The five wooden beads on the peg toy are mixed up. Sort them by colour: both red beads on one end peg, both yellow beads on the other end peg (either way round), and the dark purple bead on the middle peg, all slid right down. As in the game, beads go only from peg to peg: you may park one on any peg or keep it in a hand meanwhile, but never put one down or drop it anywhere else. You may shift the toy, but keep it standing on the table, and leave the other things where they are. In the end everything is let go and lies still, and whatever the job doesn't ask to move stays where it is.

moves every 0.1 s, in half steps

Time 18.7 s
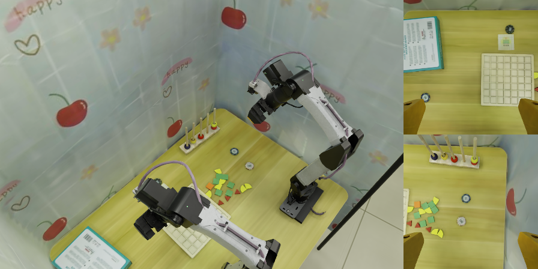C553 R549727448464589530564500577094 L462728345464587535566497575094

R490514500504502505460
R479528499508502509460
R466548497514504514460
R460554492519506520476
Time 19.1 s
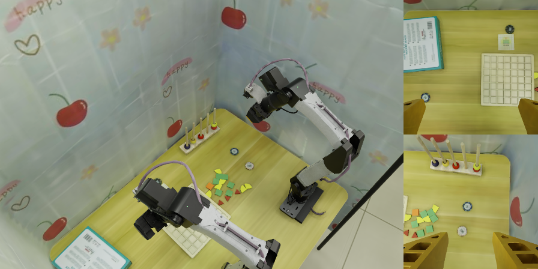C553 R544734449459584534563499578038 L462728345464587535566497575094

R454574491519510520488
R447590495516512520500
R443602500515514519500
R444606501515516519500
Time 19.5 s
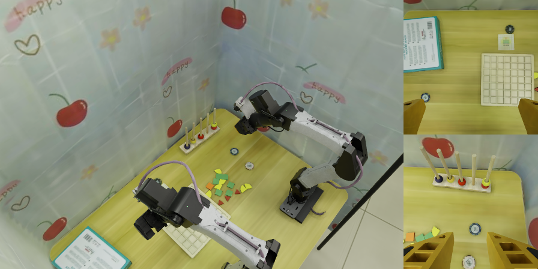C553 R531750449448573545564499577032 L462728345464587535566497575094

R445604506515516519500
R445602509516516520500
R445606514517516517500
R445618514514516514500
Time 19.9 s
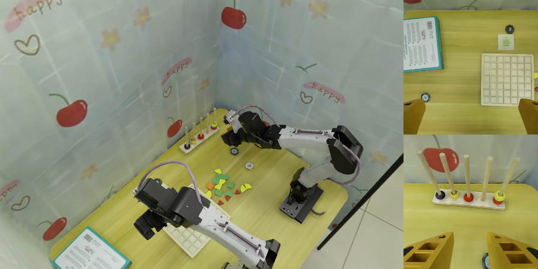C553 R518766450439557555567500574032 L462728345464587535566497575094

R445618521513516513500
R445616527514516511500
R451602532516516513500
R458592534517514512500
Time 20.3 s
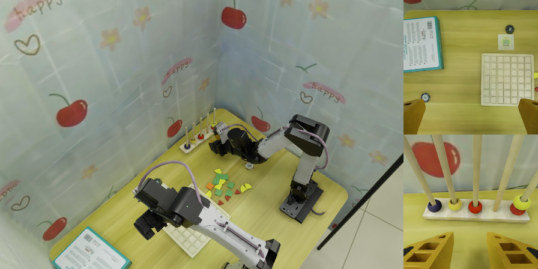C553 R507783455436543564571502570032 L462728345464587535566497575094

R472564536512512508500
R482544535509512505500
R481512534508508506500
R477494532508506506500
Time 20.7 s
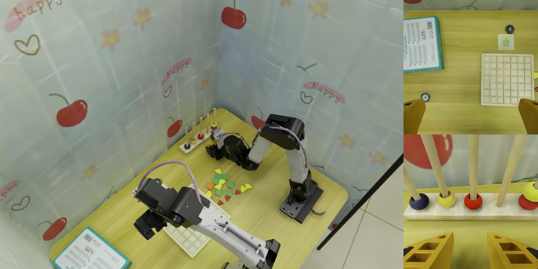C553 R504793458437540567573501568032 L462728345464587535566497575094

R479484525507504505500
R484480521507504505500
R488480520507504505500
R490482519505504503500
R490482519505504503500
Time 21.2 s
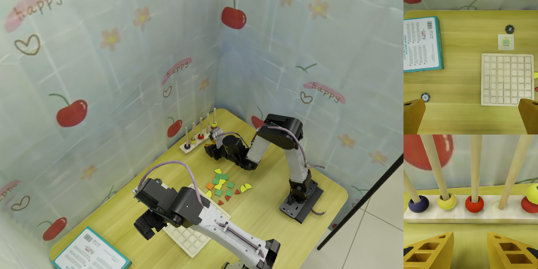C553 R503793459437539567573501568032 L462728345464587535566497575094

R490482519507504505500
R491486515505502503500
R496494508
R498496504
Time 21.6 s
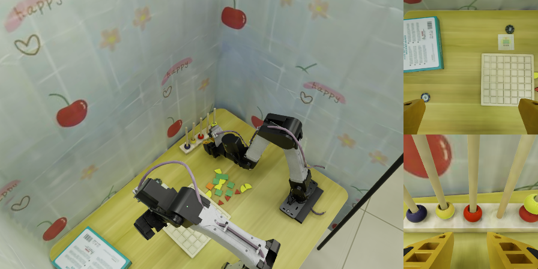C553 R502791461437537569574500567032 L462728345464587535566497575094

hold
hold
hold
R495504507
R490512513
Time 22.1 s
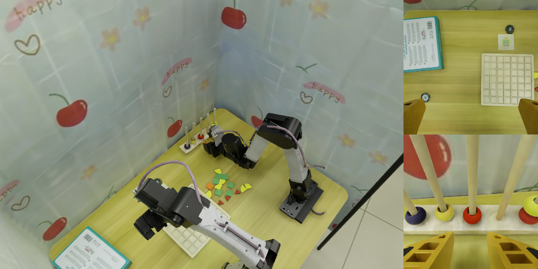C553 R502791462438536569574500567032 L462728345464587535566497575094

R482520522
R474524529
R472520528
R471514524498498501500
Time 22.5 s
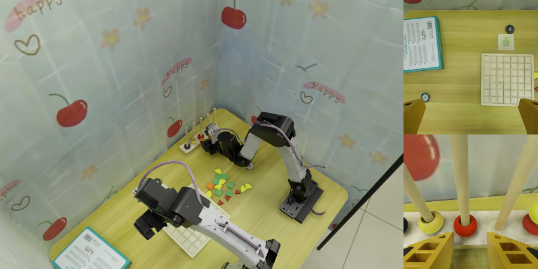C553 R498795468440536571576500565032 L462728345464587535566497575094

R476508515
R481508508
R487512503496494498500
R490512500496494498500
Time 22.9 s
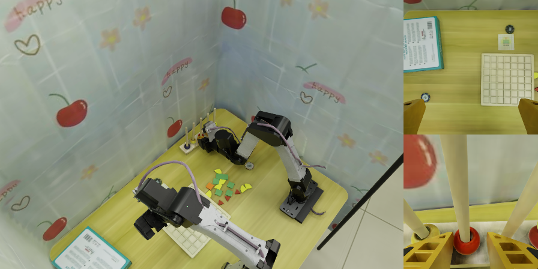C553 R496795471440534572577500564032 L462728345464587535566497575094

R492510496497494497500
R494510492497494497500
R496510493496494498500
R496510493496494498500
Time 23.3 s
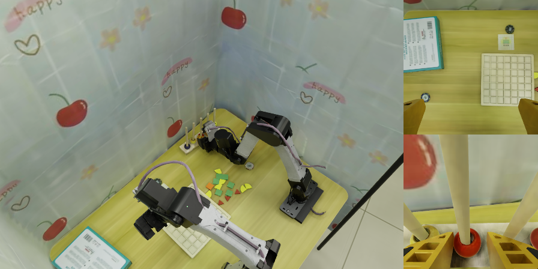C553 R495795471439534572576500565032 L462728345464587535566497575094

R496510493496496498500
R496508493
R496504495
R496502495
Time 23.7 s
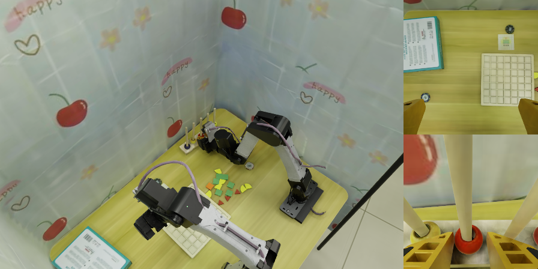C553 R495796470439536570575500566032 L462728345464587535566497575094

R497500497
hold
hold
R499500498500500500495
R499500498500500500495
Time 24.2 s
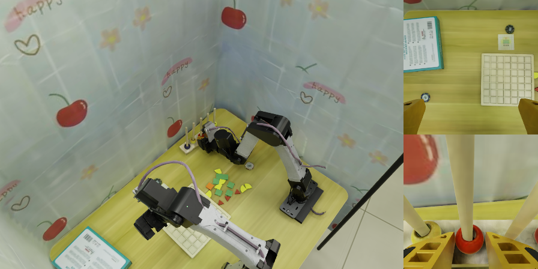C553 R495796470439536570575500566028 L462728345464587535566497575094

R500500500500500500490
R501500502500500500490
R500500500500500500490
R500500500500500500495
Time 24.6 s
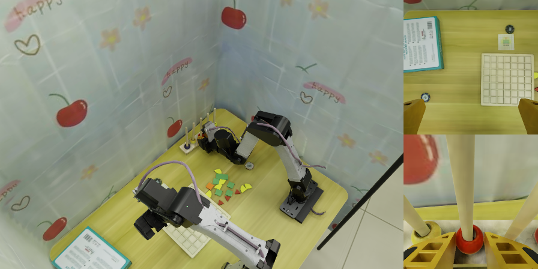C553 R495796470439536570575500566026 L462728345464587535566497575094

R500500500500500500495
R497484500500500500495
R494468499500500500505
R497438500
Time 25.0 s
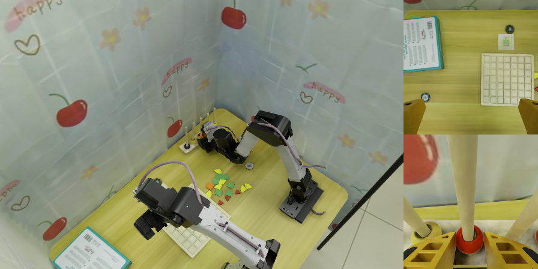C553 R495796470440539570575499566026 L462728345464587535566497575094

R500410500
R498372501505500509500
R493344504509500514500
R491330505510500515500
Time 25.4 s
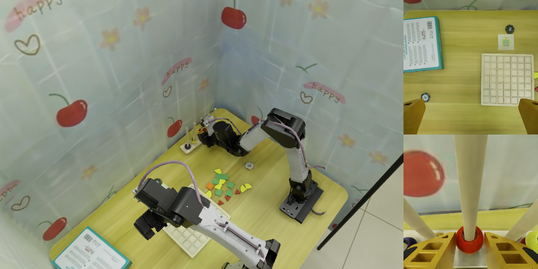C553 R496783470441542568575498566026 L462728345464587535566497575094

R493332504509500514500
R497346503509500514500
R497356503509500514500
R498380501507502512500
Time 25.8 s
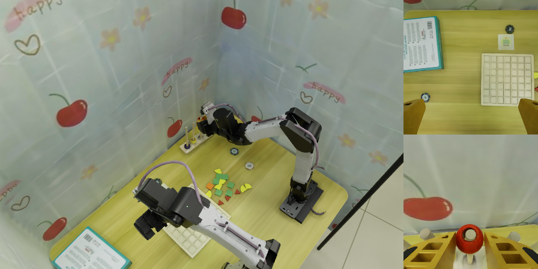C553 R495765470440541569575498566026 L462728345464587535566497575094

R498398501507502512500
R511422501506508511500
R525438503506516511500
R536454509506524511500
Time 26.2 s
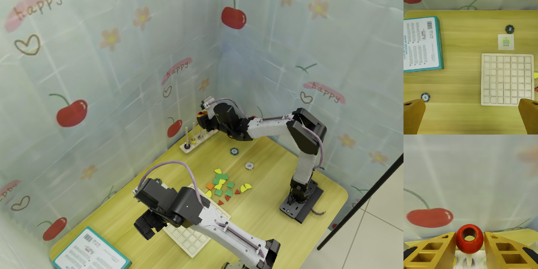C553 R496758471441540571577499564026 L462728345464587535566497575094

R540464517506530511500
R538482518505524506500
R535490518504516505500
R530496514504510505500
